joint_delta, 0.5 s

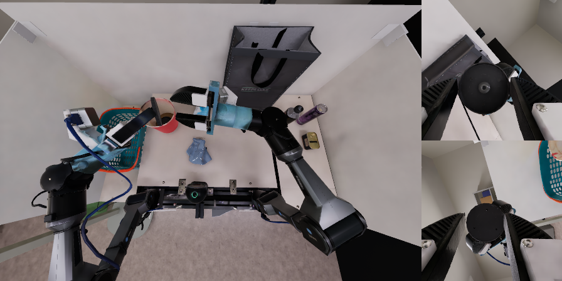R joints 24 85 -77 93 56 13, 283 66 407, 17 99 1, -30 6 -95, 53. L joints 13 51 -51 -94 62 37, 261 130 420, 66 -75 10, -52 -36 77, 71. Camera 110 -25 690, 28 0 -96, 1 -100 0

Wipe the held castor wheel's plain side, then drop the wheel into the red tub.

R474534550500530310475 L425508539599489617485
